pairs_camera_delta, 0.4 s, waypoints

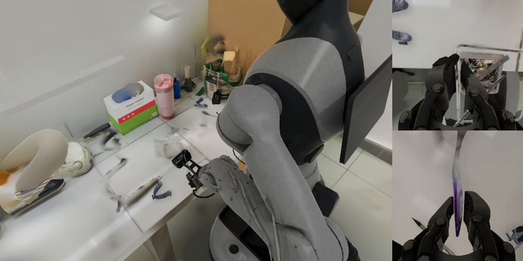R 147 -69 1202, -44 54 72, 19 -72 66, 14. L -8 189 942, -33 23 91, 68 -61 40, 2. Camera 893, 0 -67 -74

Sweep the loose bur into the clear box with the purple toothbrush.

R: position x=-30 y=+6 z=-10 rotation rx=-0.4 ry=-0.6 rz=+2.4 grip=-14 | L: position x=+36 y=+36 z=-28 rotation rx=-0.6 ry=-2.1 rz=-2.9 grip=-2
